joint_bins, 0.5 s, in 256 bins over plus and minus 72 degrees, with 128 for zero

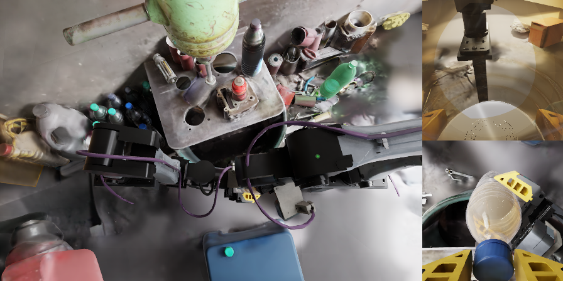R joints 99 84 81 -78 2 -108, -35 -84 198, 1 16 -99, -45 88 13, 29. L joints -94 113 27 73 -1 0, -31 -70 73, -6 -97 -24, -100 6 -1, 69. Camera -126 -9 812, 29 10 -95, 2 -100 -9

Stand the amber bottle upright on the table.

127 128 128 129 127 202 67 128 128 128 128 128 128 160
